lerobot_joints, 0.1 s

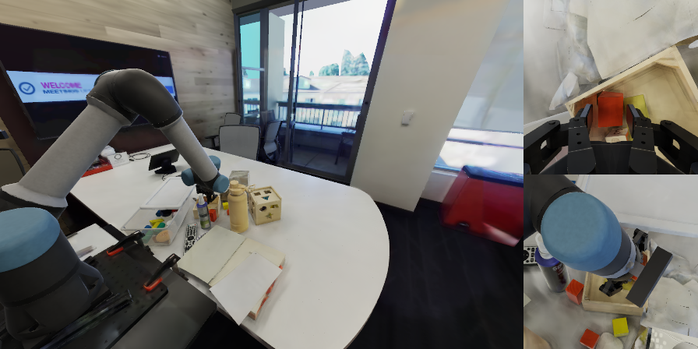R joints -184 -41 104 -152 -67 -11, 612 190 59, 1 40 -92, 12 -91 -39, 39. Camera 12 -535 646, 78 45 -43, 49 -87 0
{"j1.pos": -183.9, "j2.pos": -41.2, "j3.pos": 103.6, "j4.pos": -151.7, "j5.pos": -66.9, "j6.pos": -10.8, "grip.pos": 46}

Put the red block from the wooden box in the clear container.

{"j1.pos": -183.8, "j2.pos": -40.5, "j3.pos": 103.4, "j4.pos": -152.3, "j5.pos": -67.0, "j6.pos": -10.5, "grip.pos": 46}
